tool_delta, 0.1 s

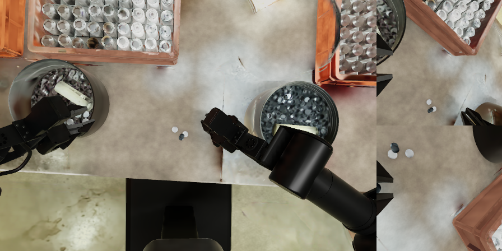R 89 768 -1, -46 82 33, 58 -1 82, 14. L -219 640 7, 46 85 28, 52 0 -85, 26. Camera 867, 4 100 -2, 100 -4 0

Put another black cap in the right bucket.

R502498499500501500494 L502498499500500500499
